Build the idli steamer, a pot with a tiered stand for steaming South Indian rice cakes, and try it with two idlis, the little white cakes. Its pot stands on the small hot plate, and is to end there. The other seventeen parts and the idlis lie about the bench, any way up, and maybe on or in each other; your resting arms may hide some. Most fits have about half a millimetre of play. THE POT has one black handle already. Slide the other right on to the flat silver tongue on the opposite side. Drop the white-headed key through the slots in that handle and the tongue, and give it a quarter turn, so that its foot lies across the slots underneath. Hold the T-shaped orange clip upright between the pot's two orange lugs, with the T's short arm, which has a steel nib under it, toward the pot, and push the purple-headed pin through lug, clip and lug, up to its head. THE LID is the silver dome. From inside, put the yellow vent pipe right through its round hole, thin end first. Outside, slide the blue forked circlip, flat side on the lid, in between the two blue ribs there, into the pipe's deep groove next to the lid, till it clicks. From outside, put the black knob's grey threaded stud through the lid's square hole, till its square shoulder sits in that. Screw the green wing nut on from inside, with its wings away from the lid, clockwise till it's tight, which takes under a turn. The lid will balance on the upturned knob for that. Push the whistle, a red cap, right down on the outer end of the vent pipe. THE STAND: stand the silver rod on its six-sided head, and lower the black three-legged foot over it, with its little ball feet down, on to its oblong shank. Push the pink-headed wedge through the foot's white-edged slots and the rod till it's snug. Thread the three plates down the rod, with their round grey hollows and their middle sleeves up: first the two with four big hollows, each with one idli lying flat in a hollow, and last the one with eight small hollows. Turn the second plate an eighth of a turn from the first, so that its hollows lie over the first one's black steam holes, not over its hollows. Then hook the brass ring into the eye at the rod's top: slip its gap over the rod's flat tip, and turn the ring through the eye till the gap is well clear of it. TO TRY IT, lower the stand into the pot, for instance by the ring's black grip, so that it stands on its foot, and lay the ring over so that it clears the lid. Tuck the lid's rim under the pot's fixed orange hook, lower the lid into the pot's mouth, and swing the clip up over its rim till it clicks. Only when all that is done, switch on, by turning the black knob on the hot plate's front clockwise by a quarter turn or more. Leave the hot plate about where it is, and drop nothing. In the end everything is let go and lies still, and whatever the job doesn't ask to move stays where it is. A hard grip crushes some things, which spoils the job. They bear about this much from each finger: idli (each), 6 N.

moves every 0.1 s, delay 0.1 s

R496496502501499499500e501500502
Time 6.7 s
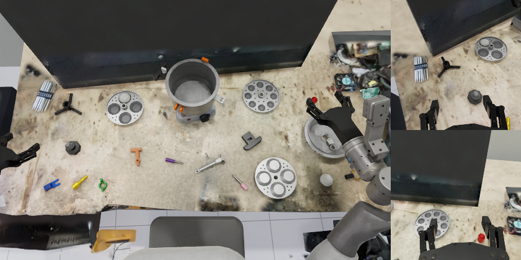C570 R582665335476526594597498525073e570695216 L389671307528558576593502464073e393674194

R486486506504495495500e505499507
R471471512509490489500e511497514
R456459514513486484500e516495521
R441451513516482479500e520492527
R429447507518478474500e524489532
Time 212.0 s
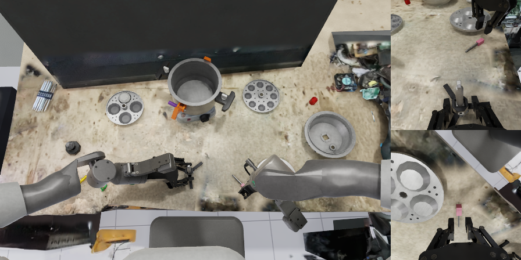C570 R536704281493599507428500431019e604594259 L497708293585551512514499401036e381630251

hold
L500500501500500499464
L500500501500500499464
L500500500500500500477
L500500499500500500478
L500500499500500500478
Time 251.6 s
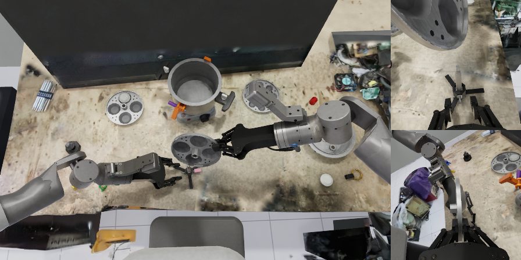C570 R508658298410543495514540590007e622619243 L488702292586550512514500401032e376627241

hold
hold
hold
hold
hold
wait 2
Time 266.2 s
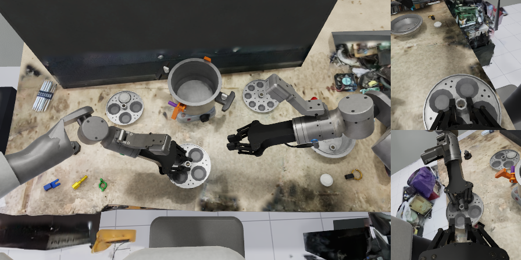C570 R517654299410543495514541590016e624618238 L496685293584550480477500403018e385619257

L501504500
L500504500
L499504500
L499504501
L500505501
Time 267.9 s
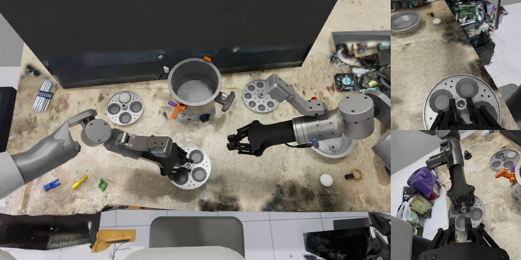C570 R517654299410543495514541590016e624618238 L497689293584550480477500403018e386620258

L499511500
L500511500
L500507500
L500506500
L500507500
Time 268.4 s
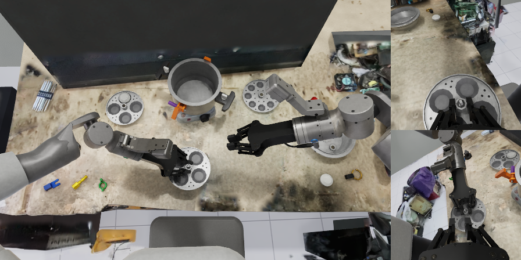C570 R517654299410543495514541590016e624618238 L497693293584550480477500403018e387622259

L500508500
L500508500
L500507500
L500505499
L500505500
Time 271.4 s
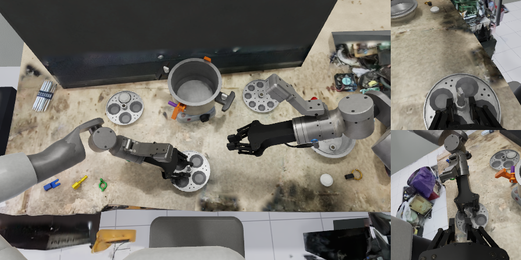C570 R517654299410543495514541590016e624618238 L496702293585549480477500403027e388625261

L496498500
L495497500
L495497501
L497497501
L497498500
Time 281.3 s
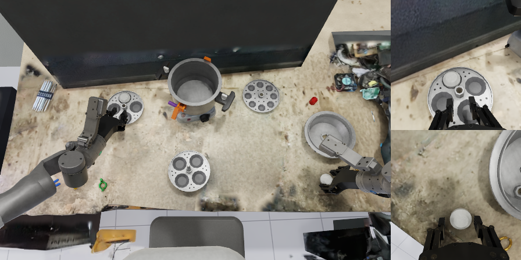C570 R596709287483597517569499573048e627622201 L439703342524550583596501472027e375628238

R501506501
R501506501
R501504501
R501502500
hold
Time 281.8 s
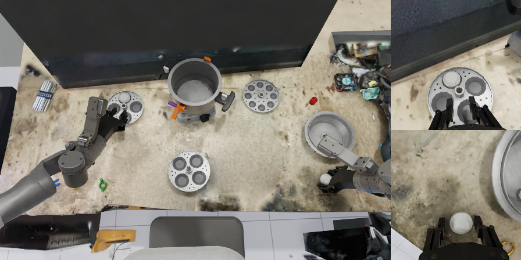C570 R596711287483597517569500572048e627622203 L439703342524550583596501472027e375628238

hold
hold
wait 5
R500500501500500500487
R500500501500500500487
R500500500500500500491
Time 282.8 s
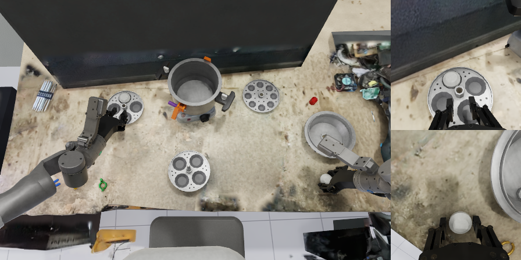C570 R596711287483597517569500572037e627622203 L439703342524550583596501472027e375628238

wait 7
R500498500
R500495500
R500488500
R500482501
R499480502
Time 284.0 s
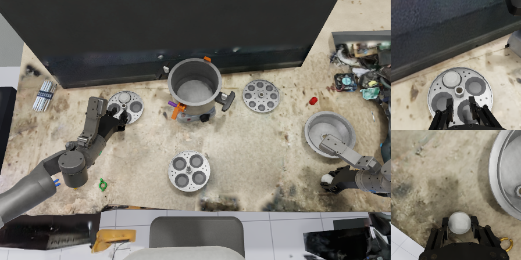C570 R597707287483597516570500572037e627622202 L439703342524550583596501472027e375628238

R499480502
R498485501
R498489501
R499494501
R499497501
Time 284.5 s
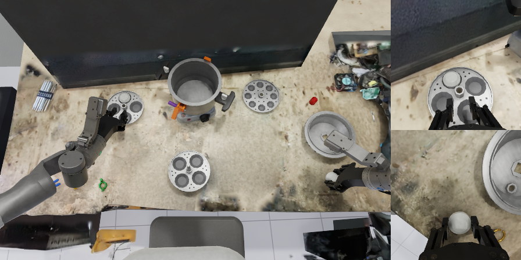C570 R597701287483597516569500572037e627622200 L439703342524550583596501472027e375628238

hold
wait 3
R492499500501498500500
R485499500501497500500
R473499500500495500500
R464499500500493500500
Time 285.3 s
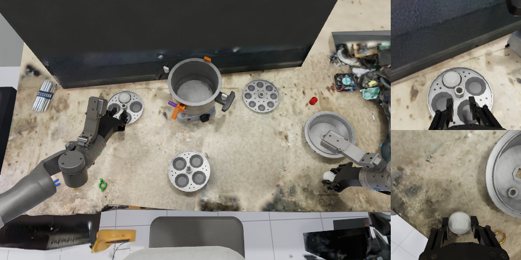C570 R591701287483597517567499574037e627622202 L439703342524550583596501472027e375628238

R464499500500493501500
R465499500500493501500
R463499500500492500500
R461498500500491500500
R475499500500494500500
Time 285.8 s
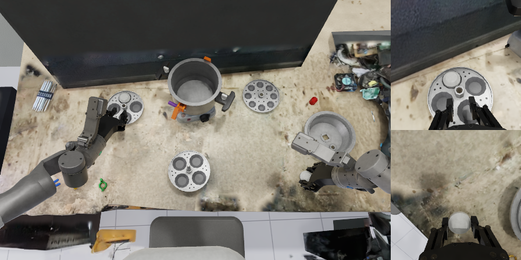C570 R573700288481597515557499582037e628623211 L439703342524550583596501472027e375628238

R475499500500495500500
R468499499500494501500
R460499499500492501500
R476500499499495500500
R476499499500494500500
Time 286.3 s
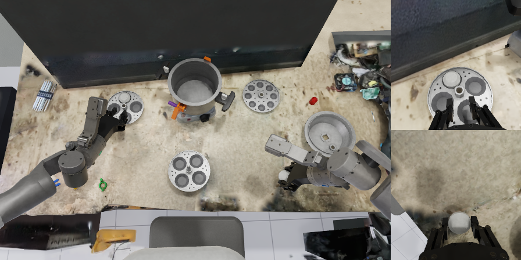C570 R560699287479597513550500587037e627623223 L439703342524550583596501472027e375628238

R469498501500494500500
R461498499500492500500
R476500499500494500500
R477499499500494500500
R469499500500494500500
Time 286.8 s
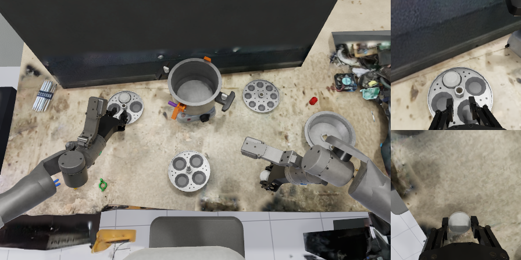C570 R546699287477597511541500591037e625622236 L439703342524550583596501472027e375628238

R463499501500492500500
R479499502500495500500
R478499503500496500500
R470499503500495500500e482488532
R464499502501493500500e476486538
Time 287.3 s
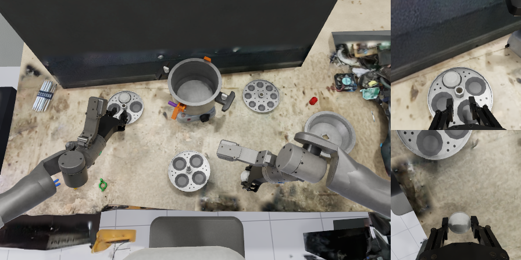C570 R530698287475597508531501595037e618619250 L439703342524550583596501472027e375628238

R480499504501496499500
R479499503500495499500
R470499503500494500500
R462499502501493500500e469483532
R477500501500496500500e477478519
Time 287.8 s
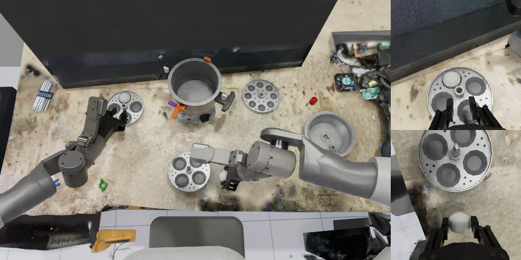C570 R515697287474597505521500598037e608615263 L439703342524550583596501472027e375628238

R483500504501496499500
R480500504500497500500
R477500502500496500500
R481501502500497500500e476479512
R485501502500498500500e478475508
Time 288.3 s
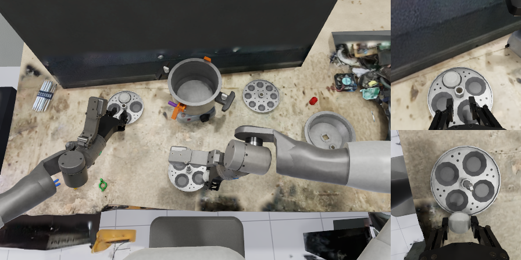C570 R505697287474596503514501599037e598609271 L439703342524550583596501472027e375628238

R492502505501498499500
R493504503
R494505502e487488504
R494505502500499499500e485485503
R496504505
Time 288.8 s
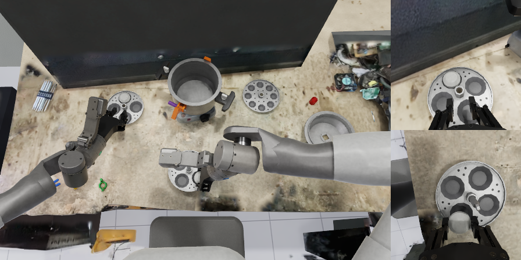C570 R501699287474597503511500599037e591602274 L439703342524550583596501472027e375628238

R497503504
R499504502
R500506502e494491500
R500505501e494491500
R501501503
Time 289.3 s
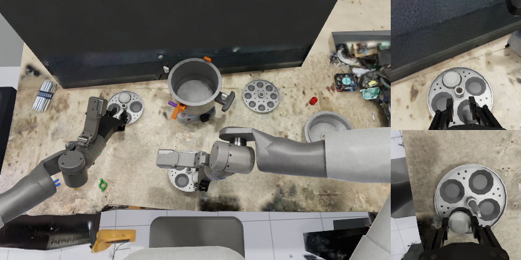C570 R500701287475597503511500599037e588600275 L439703342524550583596501472027e375628238

R500500503
R500500502
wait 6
R500501501
R500502501
R500505501
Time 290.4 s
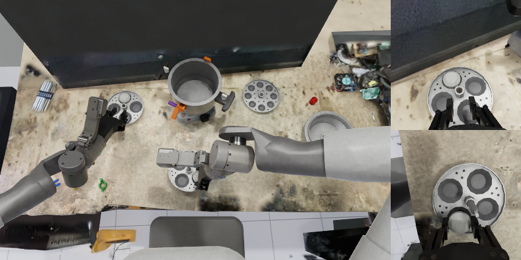C570 R500701288475597503512499599037e587598275 L439703342524550583596501472027e375628238

R501507500
R501505500e496496500
R500504500e496495500
R501505501
R501504500
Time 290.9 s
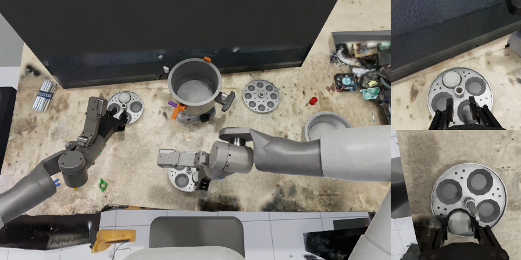C570 R501703288475597504511499599037e586598275 L439703342524550583596501472027e375628238

R500503500
hold
hold
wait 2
R500501500500500500508
R500500500500500500508
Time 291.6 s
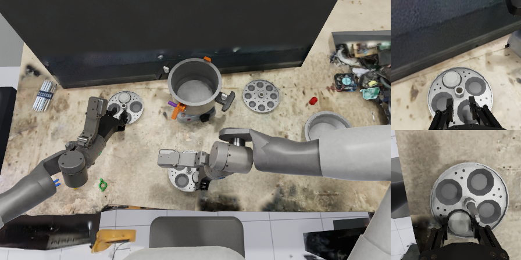C570 R501704288475597503511499599039e586598276 L439703342524550583596501472027e375628238

R500500500500500500506
hold
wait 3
R501496499
R502492499
R504484499
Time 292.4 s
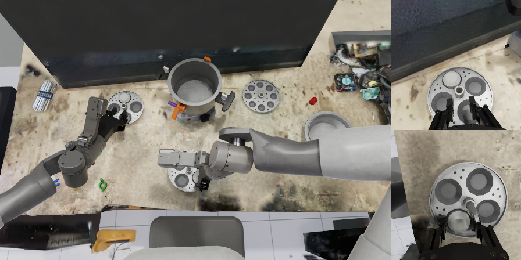C570 R501703289475597504512499599044e586598275 L439703342524550583596501472027e375628238

R505479497
R504481497
R503486497
R501493496e500490495
R500497497e498492497
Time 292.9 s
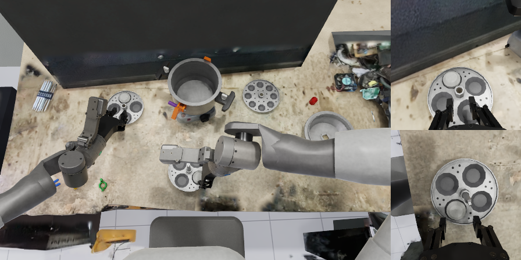C570 R503695289475597504512499599044e589594272 L439703342524550583596501472027e375628238

R501500496
R500500496
R500500496
R500500496
R500500496
R500500498
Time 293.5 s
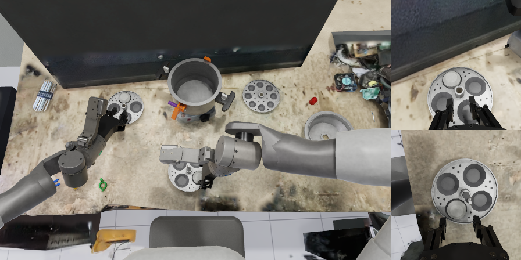C570 R503695288475597504512499599044e589592271 L439703342524550583596501472027e375628238

hold
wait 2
R503501504501502501500
R506501507502504501500
R512502515503510503484
R517503521504514504484
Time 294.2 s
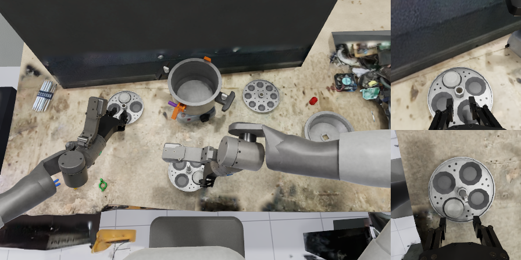C570 R505695292473596508518496598039e592594269 L439703342524550583596501472027e375628238

R521504524504516504490
R522504525504517505500
R522505526504518505500
R523505525504518505500
R523505525504517505500
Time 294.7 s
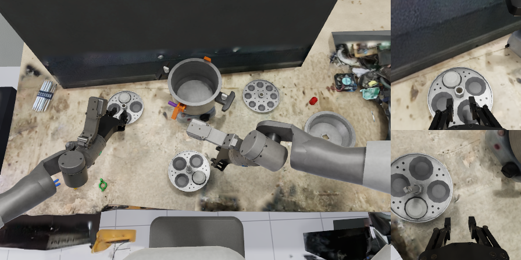C570 R515697306470592526548491587029e602599264 L439703342524550583596501472027e375628238

R523505526504517504500
R523505526504518504500e517520491
R523504528505518505500e517522491
R523504529505518506500
R524505530505518505500
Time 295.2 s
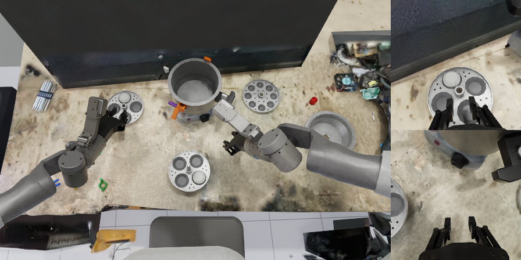C570 R526699319473586542572489568029e610606260 L439703342524550583596501472027e375628238

R525505530505519504500
R526505529504519504500
R525505529504518504500
R525505529505518504500
R525505529505518505500e503515500
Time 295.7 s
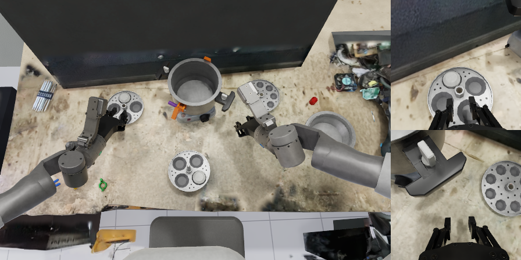C570 R537700334482580557591491541029e612611259 L439703342524550583596501472027e375628238

R526505529505518505500e502515501
R525505527504518504500
R522504523504515503500
R515503518503511503500
R513503515502509502500
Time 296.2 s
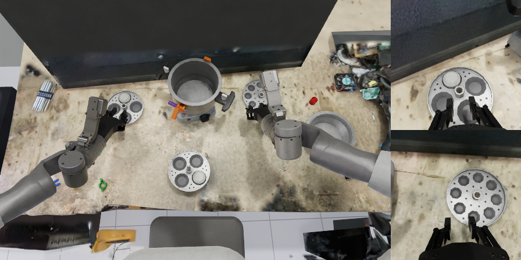C570 R548702346493574567599496514029e612616260 L439703342524550583596501472027e375628238

R511502514502508501500
R510502512502507501500
R509502510502506501500
R508501508501505501500
R506501506501504501500
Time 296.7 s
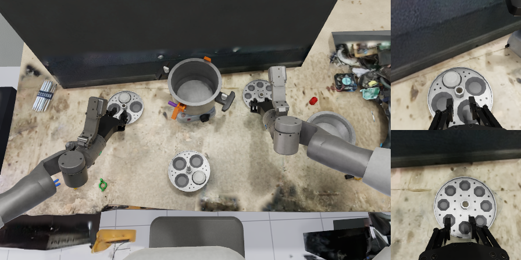C570 R551703351498572569600499504029e611618261 L439703342524550583596501472027e375628238

R506501507501503501500
R506501507501503501500
R506500507501504501500
R505501505500503500500
R504501503
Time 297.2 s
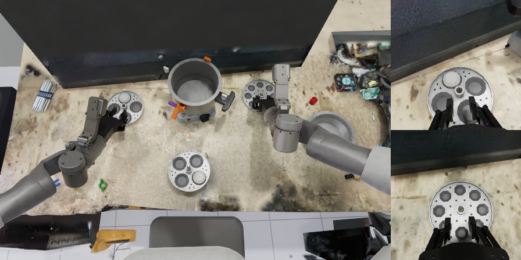C570 R553703353500571571600500499029e610618262 L439703342524550583596501472027e375628238

R503500502
R503500502
R503500502
R502500502
hold
hold
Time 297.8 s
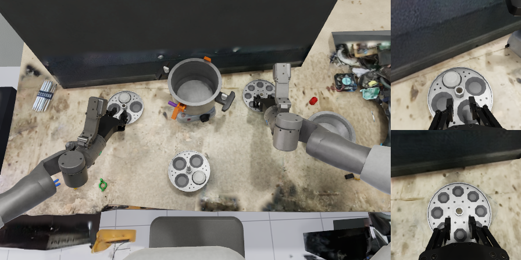C570 R554703353501571570600500498029e610618262 L439703342524550583596501472027e375628239

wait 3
L501501502
L501503505
L501504506
L501503506
L502503506
L501503505
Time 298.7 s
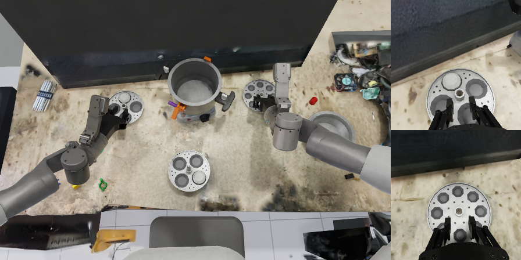C570 R554703353501571570600500498029e610618262 L440705345524551583596501472027e376628241

L501503504501500499500
L501502504
L501502503
L501501503
L501501503
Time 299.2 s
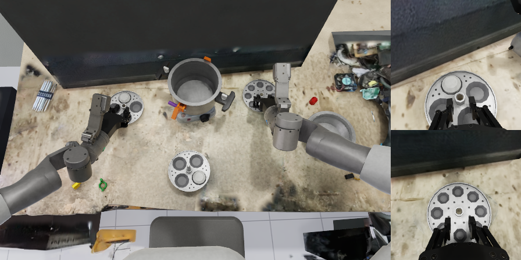C570 R554703353501571570600500498029e610618262 L441706346524550583596501472027e377629243

L501502504
L501502504
L501502504
L501502504
L500502504
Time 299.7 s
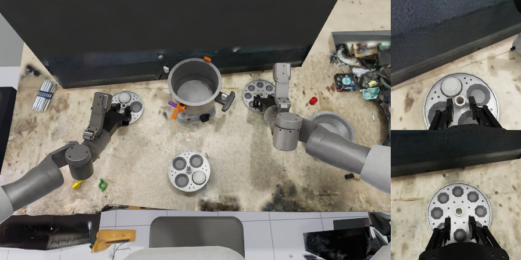C570 R554703353501571570600500498029e610618262 L441707348524550583596501472027e378629245

L500502504
L501502504
L501501503
hold
hold
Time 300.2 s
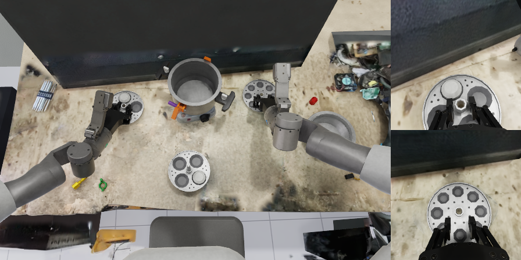C570 R554703353501571570600500498029e610618262 L442707349524550583596501472027e378629247

hold
hold
L500500500500500500474
L500500500500500500474
L500500500500500500484
L500500500500500500483
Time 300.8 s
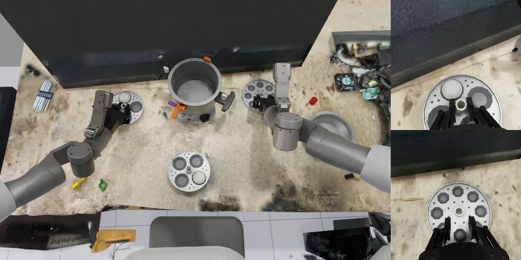C570 R554703353501571570600500498029e610618262 L442707349524550583596500472018e378629246

L500500500500500500483
L500495500
L500490500
L500485500
L501482501
L500481501
L500481501
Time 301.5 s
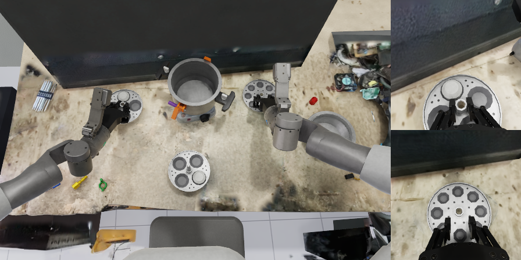C570 R554703353501571570600500498029e610618262 L442702349525550583596500471018e377628244

L500486501
L501488501
L500487501
L500489501
L500494501
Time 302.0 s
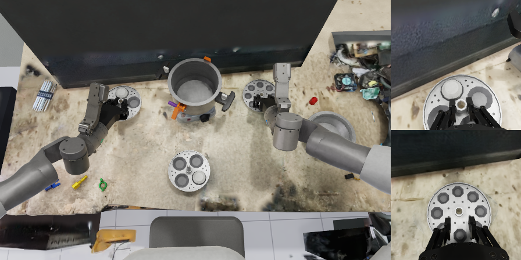C570 R554703353501571570600500498029e610618262 L442697349525550583596500472018e377626243

L500498500
L500498500
L500498500
L500498501
hold
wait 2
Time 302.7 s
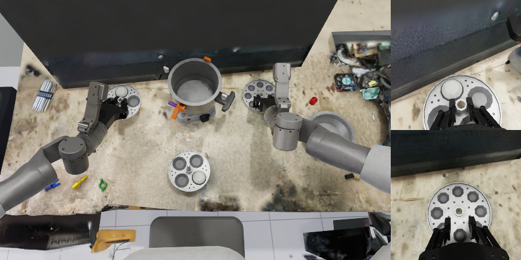C570 R554703353501571570600500498029e610618262 L442696349525550583596500472018e376626241

hold
L501496496500502500490
L502491492500505500490
L503493493500504500490
L503493493500504500490
L505493490500505500490
L505491489500506499490
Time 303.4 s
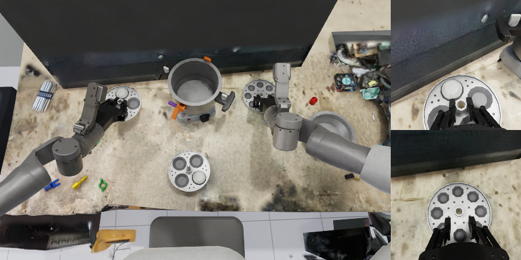C570 R554703353501571570600500498029e610618262 L443692346530550581593501465018e375626237

L506491488500507499490
L504491489500506500490
L504491490500505500490
L506491490500506500490
L507492489500506500490
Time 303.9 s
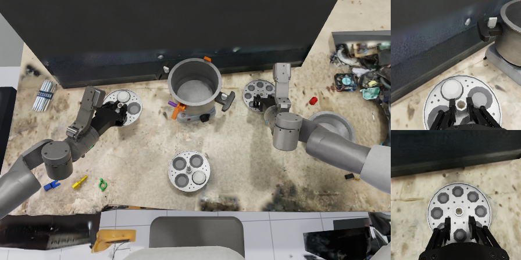C570 R554703353501571570600500498029e610618262 L445688340539550577589501454018e373625231

L507492488500506499490
L508492488500506499490
L507492489500506500490
L508492488500506500490
L506493490500505500490
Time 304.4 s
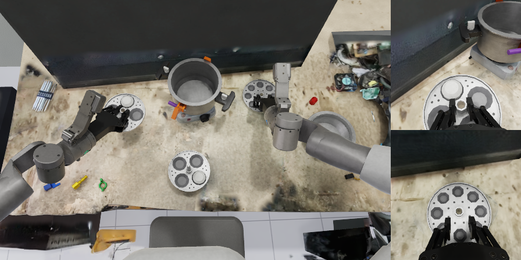C570 R554703353501571570600500498029e610618262 L449685334547550572584500445018e372625226

L507494490500505500490
L508494489500506499490
L509494488500506499490
L509495488500506500490
L510495488500506500490
